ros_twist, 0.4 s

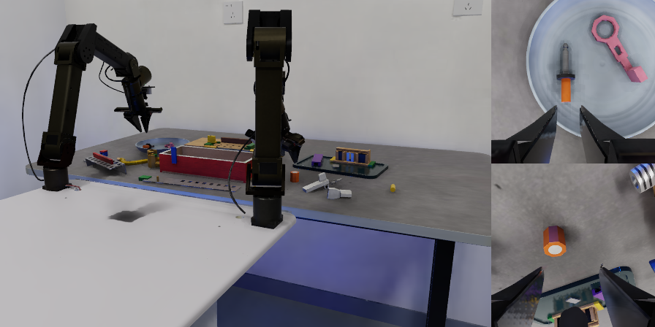R 319 -242 75, 43 -14 -89, 53 84 13, 49. L 443 350 88, 33 6 -94, 17 -98 0, 20. Camera -817 -631 371, 88 40 -26, 41 -91 -1

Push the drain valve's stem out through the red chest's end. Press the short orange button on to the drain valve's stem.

right_twist: {linear: {x: -0.026, y: -0.008, z: -0.001}, angular: {x: -0.23, y: 0.01, z: 0.09}}
right_gripper: {position: 0.050}
left_twist: {linear: {x: 0.000, y: 0.000, z: 0.000}, angular: {x: 0.00, y: 0.00, z: 0.00}}
left_gripper: {position: 0.020}
